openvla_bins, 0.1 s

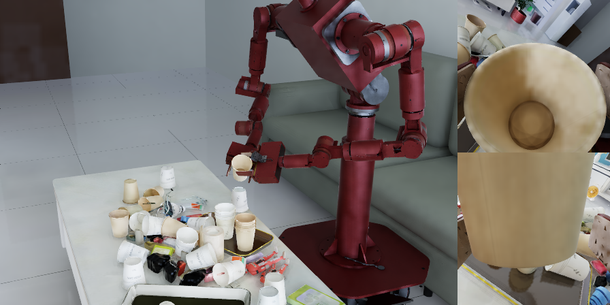R 38 82 1959, -29 63 -72, -95 -29 13, 74. L 49 39 1892, -88 5 47, 22 -84 50, 72. Camera 955, 0 -94 -34

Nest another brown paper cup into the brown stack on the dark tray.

111 144 146 147 130 126 255 128 128 128 128 128 128 243
